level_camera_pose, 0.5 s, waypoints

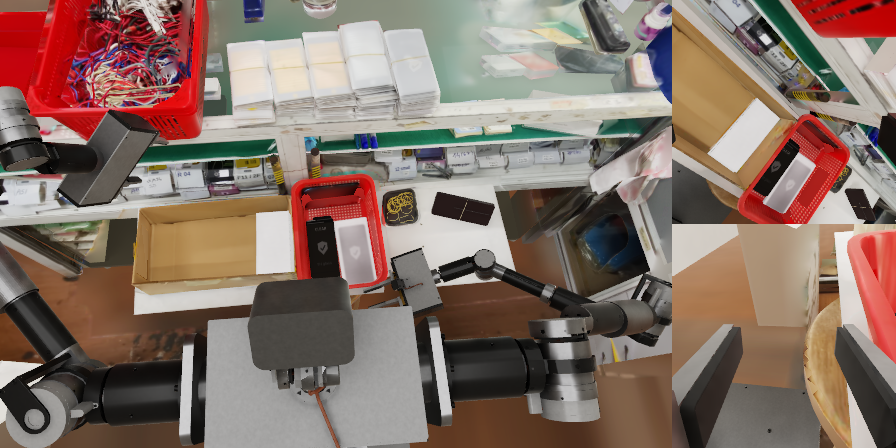R 79 1159 241, -93 24 -27, -25 9 96, 38. L -349 756 413, 12 88 46, 62 -43 66, 82. Camera 1250, -1 93 36, 100 1 0
R520790310407524473475509596038 L413689353512588546562457566082

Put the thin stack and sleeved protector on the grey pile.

L455715357521593529535465587082
